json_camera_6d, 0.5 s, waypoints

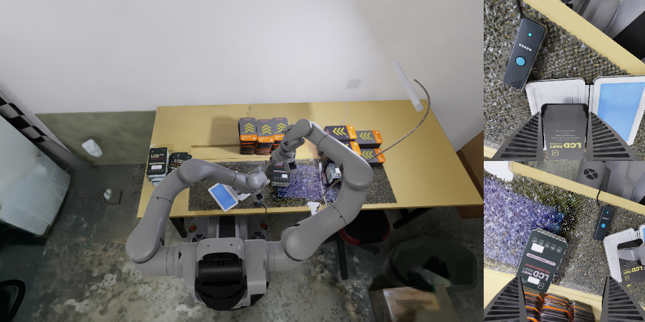R 181 25 1366, -8 36 93, -94 27 -18, 119. L -1 153 1463, -23 23 95, -82 48 -32, 65. Camera 1379, 1 -53 -85
{"right": {"position": [0.181, 0.025, 1.366], "rotation": [0.321, 0.892, -0.318, -0.944, 0.274, -0.185], "gripper": 0.119}, "left": {"position": [-0.001, 0.153, 1.463], "rotation": [0.522, 0.849, -0.078, -0.821, 0.475, -0.316], "gripper": 0.065}}

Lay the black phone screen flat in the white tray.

{"right": {"position": [0.180, 0.018, 1.363], "rotation": [0.321, 0.896, -0.308, -0.944, 0.276, -0.183], "gripper": 0.119}, "left": {"position": [0.006, 0.154, 1.468], "rotation": [0.533, 0.843, -0.071, -0.813, 0.487, -0.320], "gripper": 0.058}}
